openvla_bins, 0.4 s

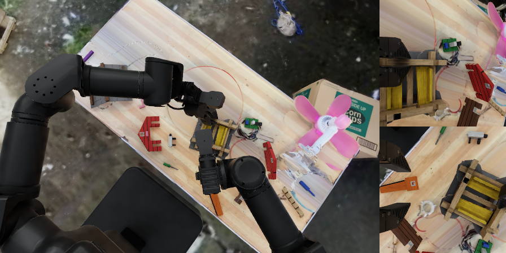R 82 171 806, 10 23 97, 99 -14 -7, 59. L 92 -28 893, 47 31 83, -32 93 -17, 12. Camera 985, 0 -18 -98

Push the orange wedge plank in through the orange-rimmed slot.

124 148 155 94 112 104 142 128 128 128 128 128 128 0
